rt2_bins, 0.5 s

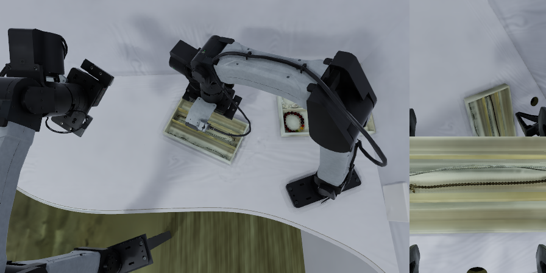R 305 -89 82, 2 1 -100, 70 71 2, 97. L 348 167 240, 39 -16 -91, 52 -77 36, 98. Camera 32 -5 749, 28 -5 -96, -33 -94 -5

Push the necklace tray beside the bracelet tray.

0 143 106 120 128 129 125 0 128 128 128 128 128 128 0
